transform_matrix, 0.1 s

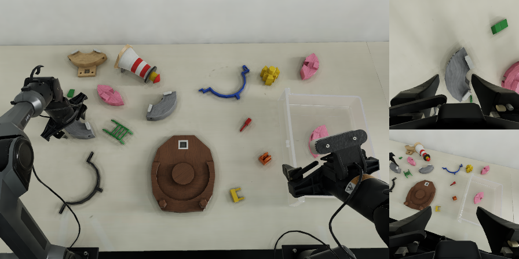R 187 -243 283, 60 17 -79, 27 -96 1, 98. L 394 357 36, 4 7 -100, 84 -55 0, 70. Camera 9 -10 834, 42 -1 -91, -1 -100 0
right matrix: 0.754 0.274 0.597 0.187 0.218 -0.962 0.165 -0.243 0.619 0.006 -0.785 0.283; gripper: 0.098
left matrix: 0.545 0.837 0.040 0.394 0.834 -0.547 0.070 0.357 0.080 -0.005 -0.997 0.036; gripper: 0.070

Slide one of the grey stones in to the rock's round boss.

right matrix: 0.754 0.274 0.597 0.187 0.218 -0.962 0.166 -0.244 0.619 0.005 -0.785 0.283
left matrix: 0.560 0.828 0.041 0.394 0.825 -0.561 0.070 0.357 0.080 -0.005 -0.997 0.029; gripper: 0.069
